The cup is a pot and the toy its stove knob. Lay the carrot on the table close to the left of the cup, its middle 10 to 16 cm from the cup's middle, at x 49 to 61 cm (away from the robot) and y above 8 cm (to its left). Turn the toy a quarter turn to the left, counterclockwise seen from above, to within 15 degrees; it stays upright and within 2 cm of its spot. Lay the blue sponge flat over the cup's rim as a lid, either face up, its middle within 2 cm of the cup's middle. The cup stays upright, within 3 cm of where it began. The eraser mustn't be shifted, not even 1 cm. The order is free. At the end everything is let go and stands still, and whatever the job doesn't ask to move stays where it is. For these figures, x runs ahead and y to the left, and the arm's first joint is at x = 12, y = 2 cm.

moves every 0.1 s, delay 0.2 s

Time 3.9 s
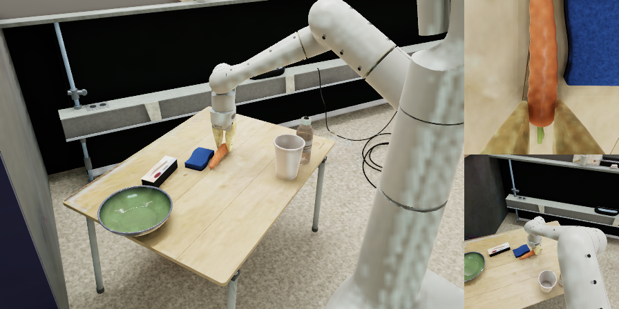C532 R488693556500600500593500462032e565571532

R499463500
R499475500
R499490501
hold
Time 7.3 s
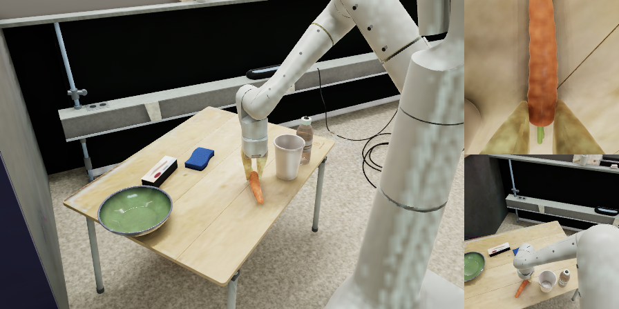C532 R513694510500600500599500513032e576555526

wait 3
R500501499500499500530
R500501499500499500530
R500501500500500500525
R500499501500500500506
R500499501
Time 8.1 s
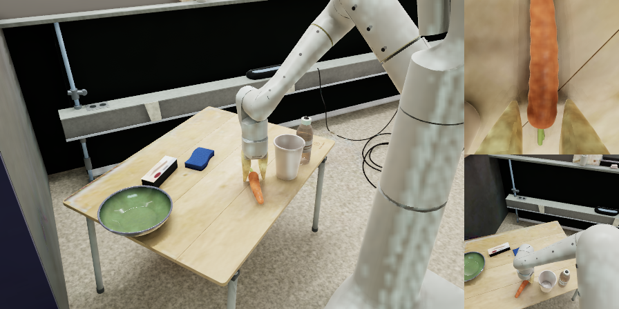C532 R513694509500600500599500514060e576555526

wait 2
R499484501
R499469501
R494458505500504501506
R491457507501507502506
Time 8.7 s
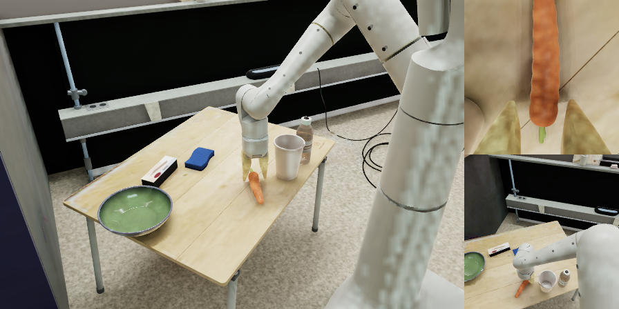C532 R514689509501600499599499514060e578553525

R484465512501507502508
R480472514500507501505
R475485518500507500508
R471493519501507500505
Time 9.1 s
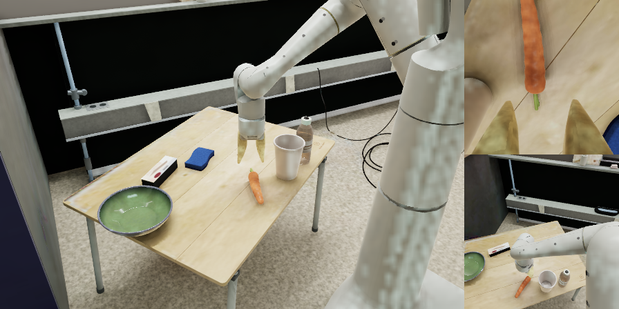C532 R509676513500600499600500504070e581548522

R470503518500507500508
R471508518500507500506
R472512518500507499509
R471513517500507499506
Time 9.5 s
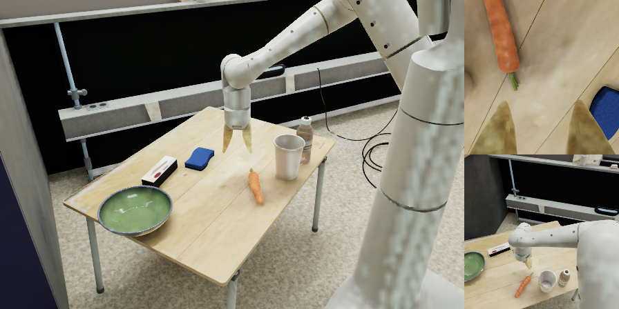C532 R497674521499600500600501493080e575551523

R471513517499507500508
R471513517499507500505
R472513518500507499508
R471514517500507499506
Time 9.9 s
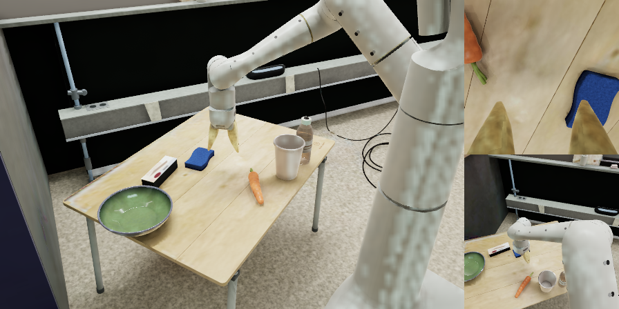C532 R485678530499600500599501483090e566558525

R482509508500504500500
R486509507500504500506
R483507511500505500505
R483508511499504499500
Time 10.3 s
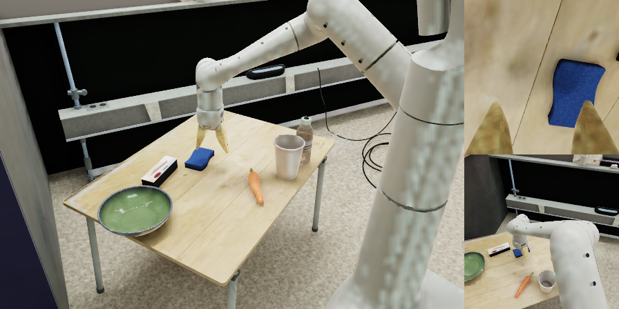C532 R477682535499600500597501475098e558564526

R490506504
R492505504500502500506
R491504506500502500506
R491504506500502500500
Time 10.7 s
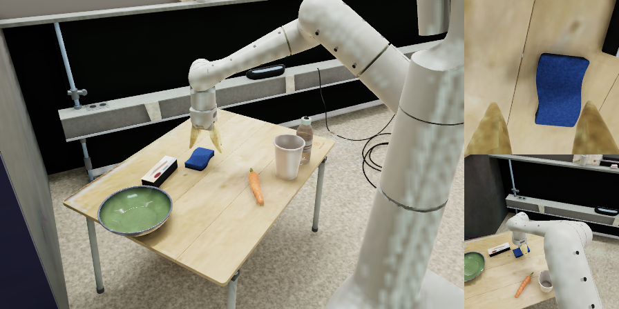C532 R472684539499600500596500471102e553568526

R493504503500502499500
R495503503
R494503503500502500500
R495503503
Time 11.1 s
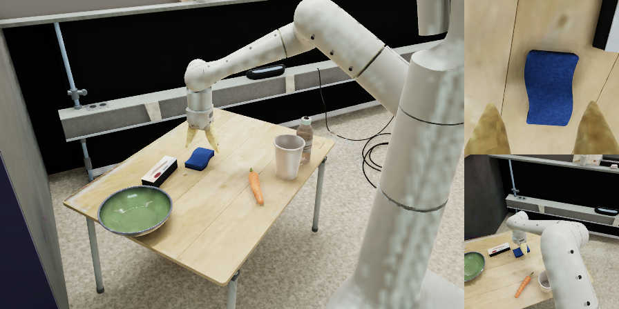C532 R469685541500600500595500469105e551571526

R495502503
R496502503
R498501501
hold
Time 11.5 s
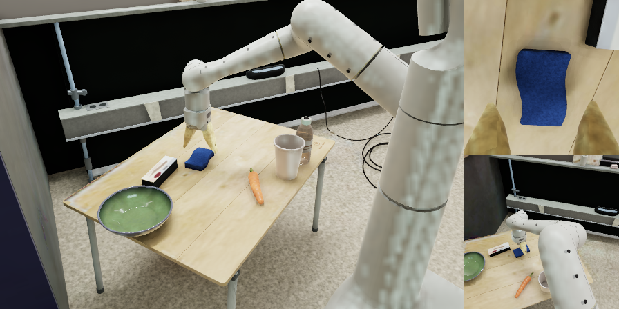C532 R467686542499600500594501467105e549572526

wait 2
R500507500
R500515501
R500518500
R500516500
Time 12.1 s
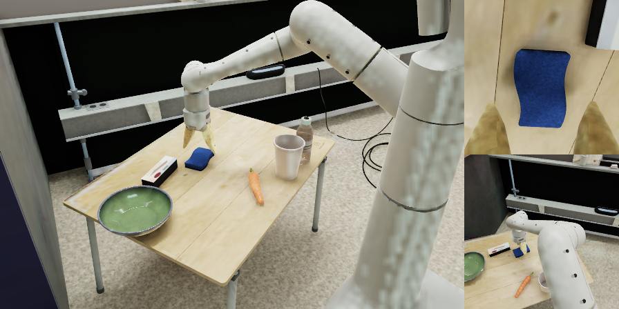C532 R467689542500600500594500467105e548574526

R500512500
R500510501
R499505501500500500460
R499502500500500500460
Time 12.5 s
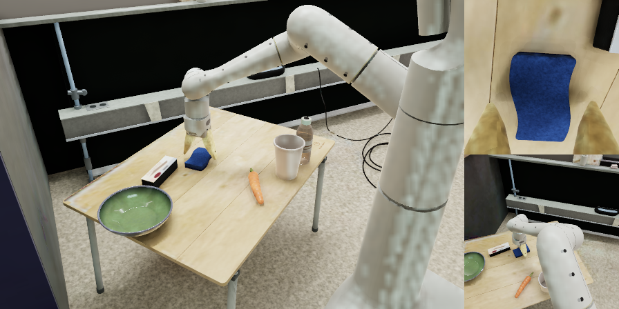C532 R467694542500600500595500467105e547576526

R499500500500500500460
R500500500500500500460
R500501500500500500460
R500501500500500500460
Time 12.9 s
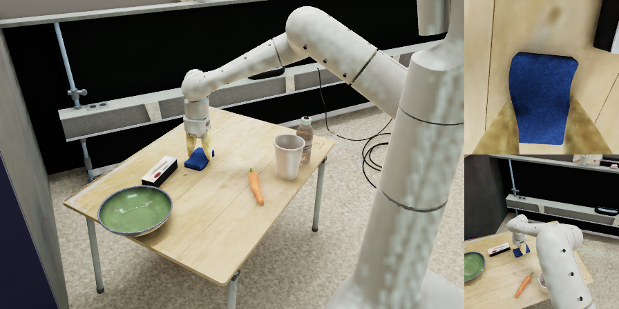C532 R466694542500600500594500467065e547577526

R500501501500500500460
R500500500500500500460
R500500500500500500460
R500490500
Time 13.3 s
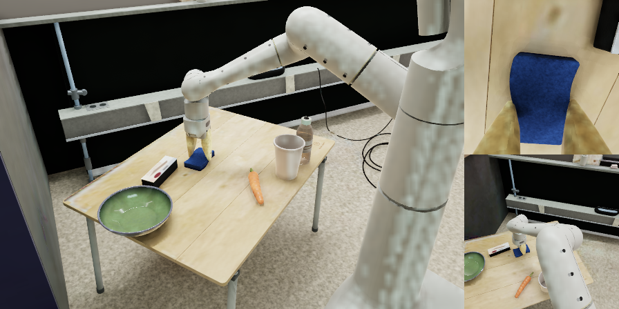C532 R466694542500600500594500467063e547577526

R500480500
R499467501
R499460501
R499472501
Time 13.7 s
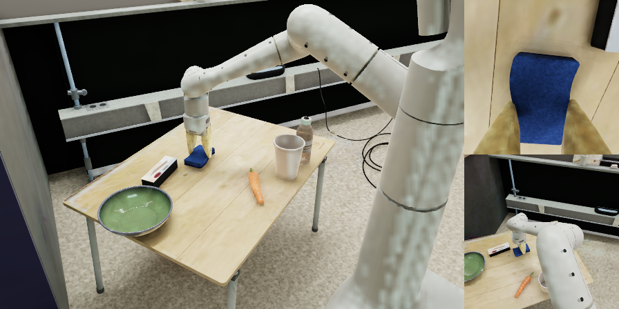C532 R467688542501600499594499467063e548574526

R498488501
R499498500
hold
hold
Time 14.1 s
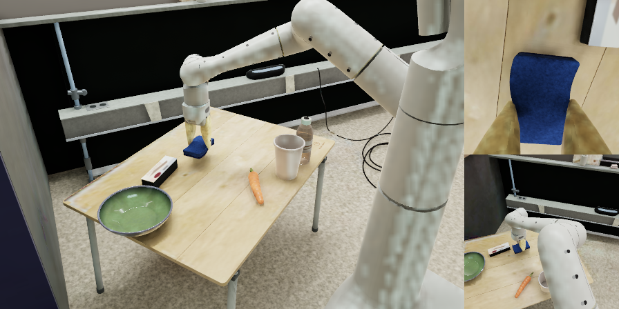C532 R466681542500600500594500467062e550569525

R503486499500496500490
R507472498500493500490
R515466497500492501490
R522467495500491501490
R528473495501491501490
R530477495501492501490
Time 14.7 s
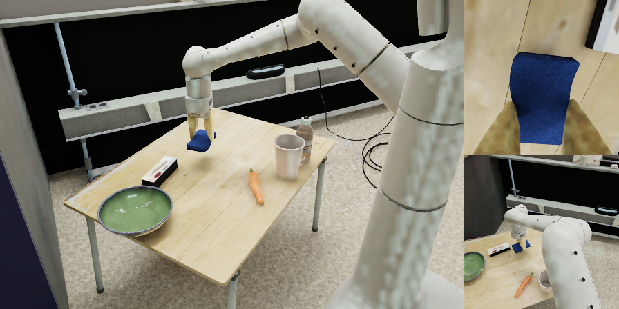C532 R472672540501600499598499479062e556563524

R532482496501492501490
R533484496500492501490
R534486495500492501490
R535487495501492501490
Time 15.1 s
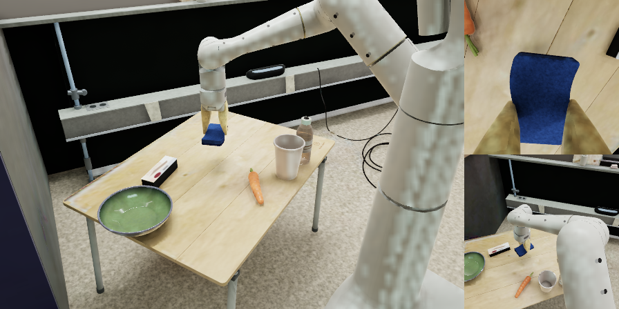C532 R485665536501600499600499493062e568555523

R535488494501492500490
R534488495501492500490
R533488494500492501490
R534488494500492501490
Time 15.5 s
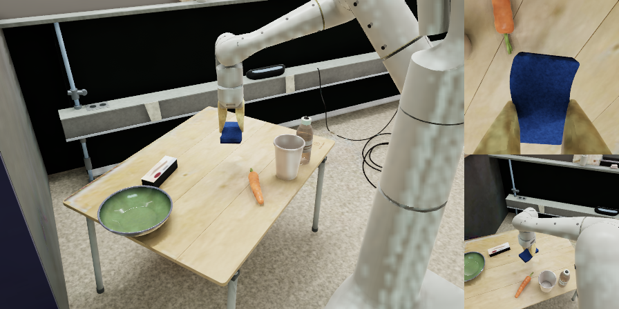C532 R498661533501600500600499506062e580548522

R535488494500492501490
R535488494501492501490
R535488494501492501490
R535488494500492501490
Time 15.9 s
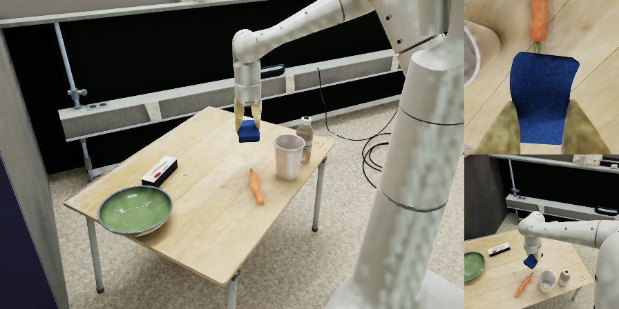C532 R512658529501600499598499519062e592542519

R535489494500493501490
R535489495501493500490
R535492494501492500490
R534494493501492501490
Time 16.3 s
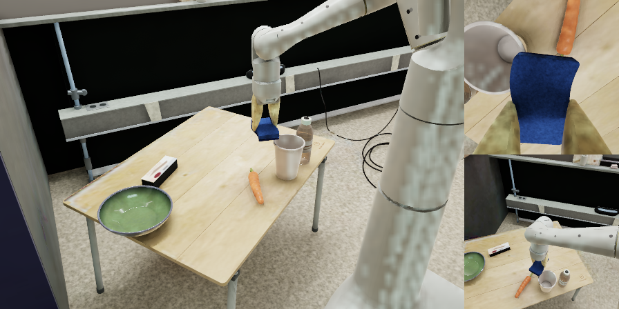C532 R526654525501600499595499531062e604537514

R522496497500496501490
R519501498500497500490
R518507496500495500490
R519507496501496500490
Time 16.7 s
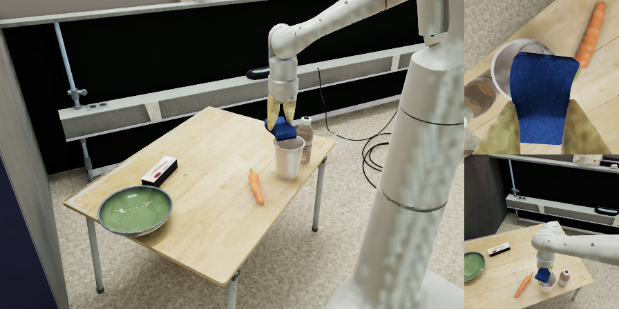C532 R535653523500600499592500539062e613533510

R511503499
R506505500
R503509500
R503510499500499501490
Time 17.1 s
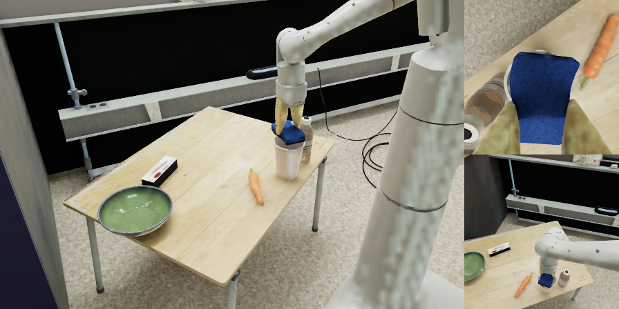C532 R541656522501600500590499543062e616533508

R503509499
R503507499
R502507499
R502507499
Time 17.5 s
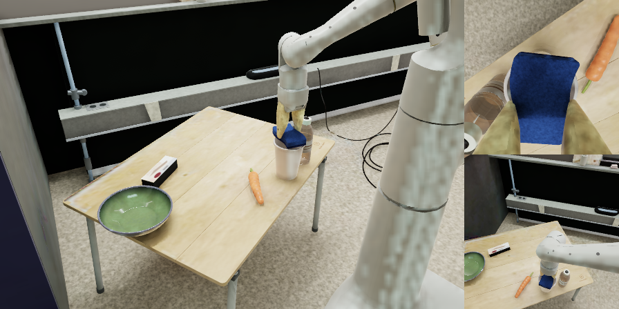C532 R542659521500600500590500544062e616533509

R502507500
R501505500
R501503500
hold
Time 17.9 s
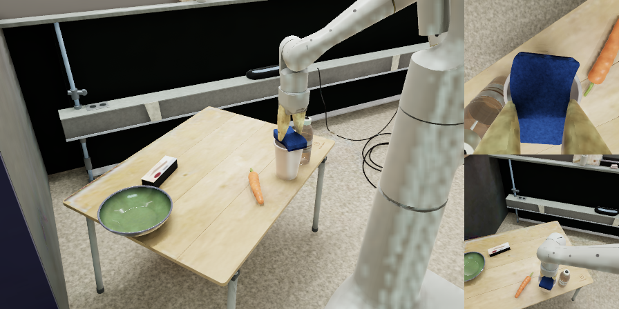C532 R542661521500600500590500544062e616534510

hold
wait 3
R500500500500500500530
R500500500500500500530
R500500500500500500525
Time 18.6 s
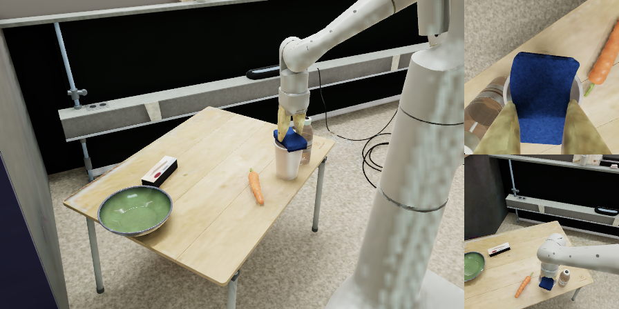C532 R542662521500600500590500544066e616534510

R499500500500500500506
hold
hold
hold
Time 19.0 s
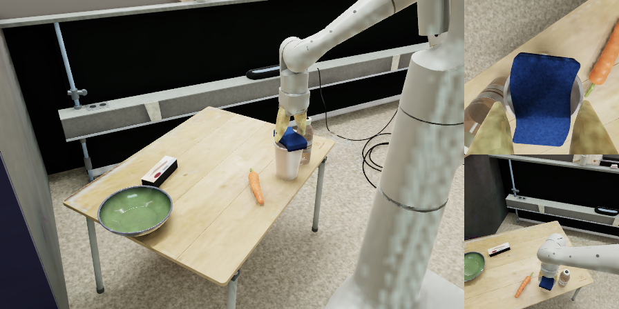C532 R543662521500600500590500543091e616533509

R500487501
R501475502
R504469507500505500500
R506471510501510500500
R509478513501514500500
R511482515501517500500
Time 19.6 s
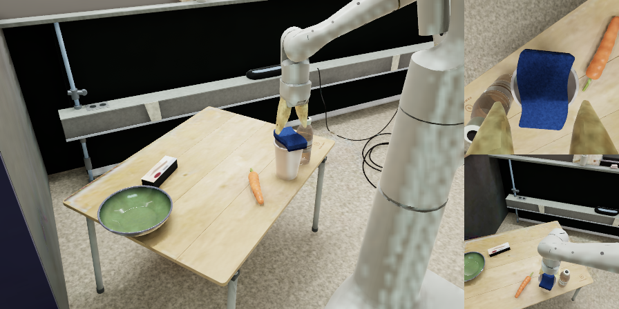C532 R544652523500600499593500538091e620531506

R514488518500518500493
R515491519500517500493
R516496520500518500493
R515498519500518500500
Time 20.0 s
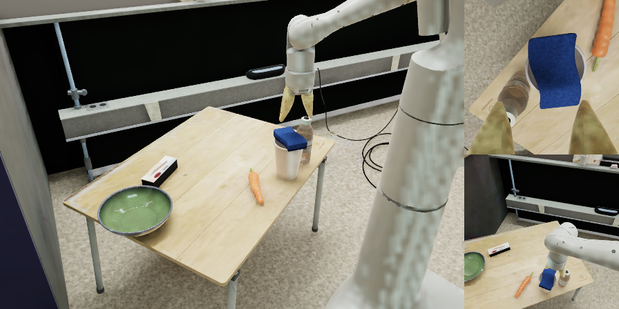C532 R548647529500600499599500515085e624529503

R510499512500510500500
R508502510500509500500
R509503511500511500500
R510503512500511500500
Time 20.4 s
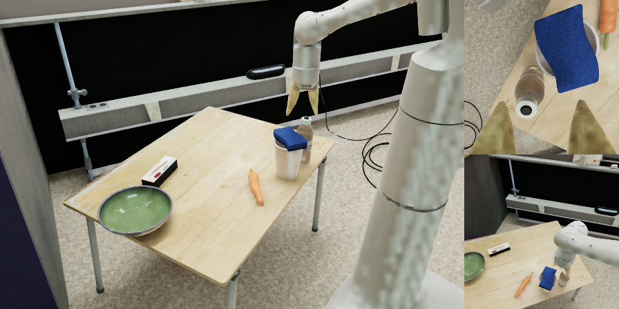C532 R552647534500600500600500496082e626529502

R506501507500506501500
R504501505500505501494
R505501506500506500494
R505502506500506500500
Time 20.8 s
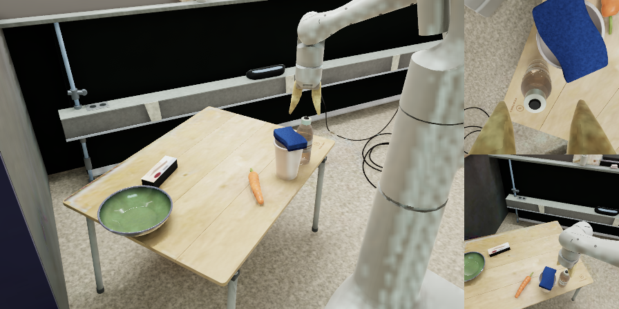C532 R555648538500600500599500485079e627529503

R504502506500506500500
R505502506500506500500
R505501506500505500500
R504501505500504500500
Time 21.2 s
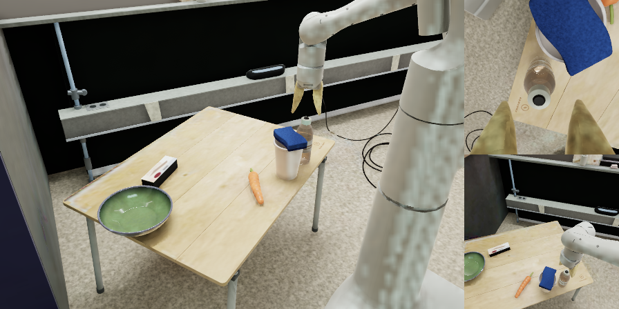C532 R557649540500600500597500477076e628530503

R502500503
hold
hold
hold
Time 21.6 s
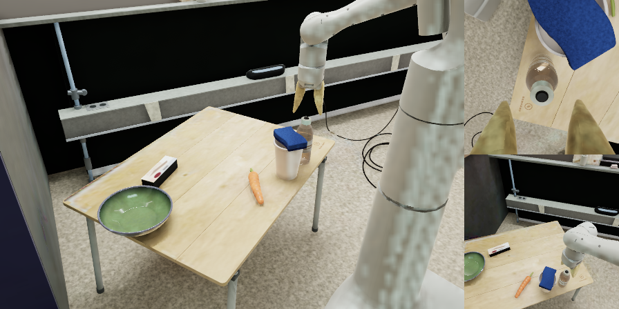C532 R558649541500600500597500474076e628530503

R500507501
R500513500
R501514499
R500512499
R500510500
R500509500
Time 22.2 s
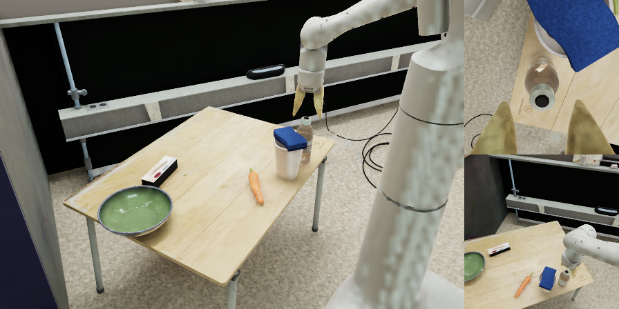C532 R558653541500600500596500473076e627531505

R500508500
R500508499
R500508499
R499507500
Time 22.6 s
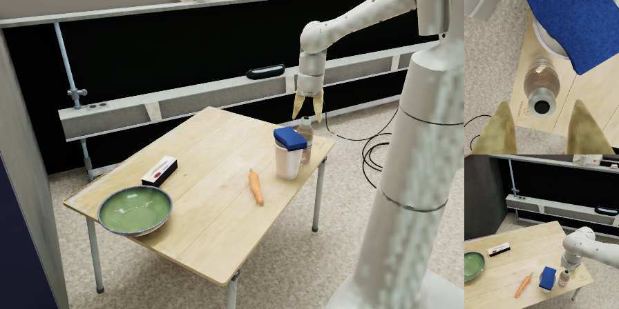C532 R558656541500600500596500473076e627532506

R499504500500500500460
R500501500500500500460
R500500500500499500460
R500500500500499500460
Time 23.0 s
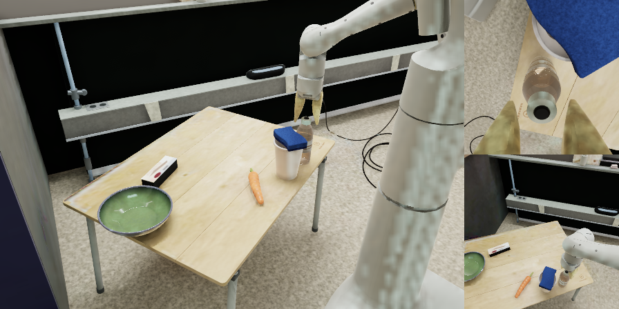C532 R558658541500600500596500473043e626533507

R500500500500500500469
R500501500500500500471
R500501500500500500471
R500500500500500500471
